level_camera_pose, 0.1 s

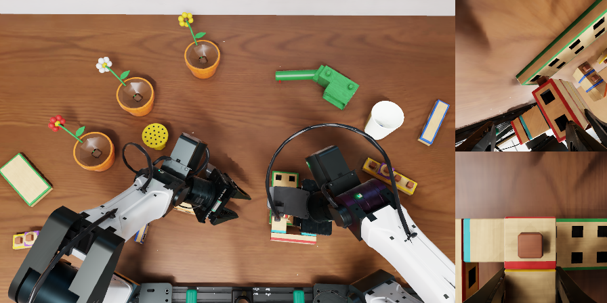R 142 808 157, -36 93 10, 9 -7 99, 31. L 26 828 174, 78 62 -12, 53 -53 66, 47. Camera 901, 0 94 34, 100 0 0
R535702289464593510509493599031 L507707293578562488553447566047

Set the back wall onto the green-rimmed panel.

R535702289464593509509494599000 L507707293578562488553447566048
